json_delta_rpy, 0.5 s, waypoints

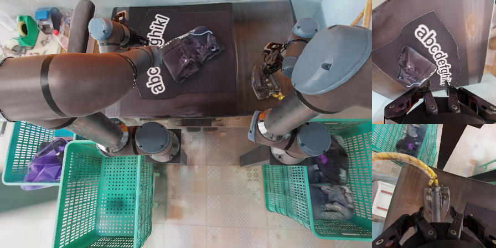R 360 -253 133, 0 0 -100, -31 95 0, 76. L 488 386 241, 49 -19 -85, 37 93 0, 44. Camera -134 98 1036, 25 8 -96, 2 -100 -8

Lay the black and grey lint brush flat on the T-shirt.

{"right": {"position": {"x": 0.0, "y": 0.0, "z": 25.3}, "grip": 0.87}, "left": {"position": {"x": -0.1, "y": 0.0, "z": -0.2}}}
